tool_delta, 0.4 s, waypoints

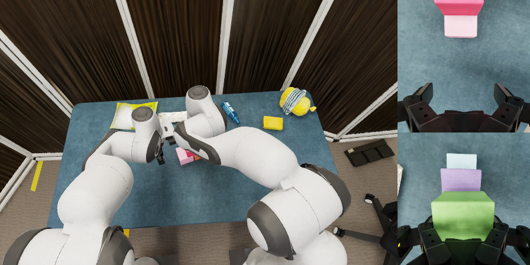R -16 940 460, -1 100 -1, 37 0 -93, 66. L -192 955 392, -1 100 0, 35 0 -94, 85. Camera 1129, -2 89 46, 100 2 0

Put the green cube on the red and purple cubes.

R500494503501502501487 L500500500500500500500
